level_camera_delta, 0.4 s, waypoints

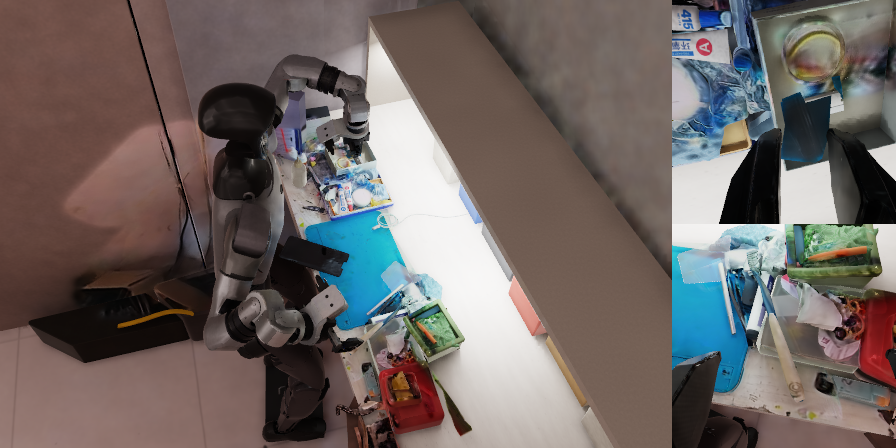R 27 1044 581, 72 59 37, 46 0 -89, 81. L 49 1093 1094, -1 98 22, -16 -21 96, 20. Camera 1196, 0 78 62, 100 0 0

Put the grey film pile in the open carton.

R500500500500500500500 L504518536504484500480
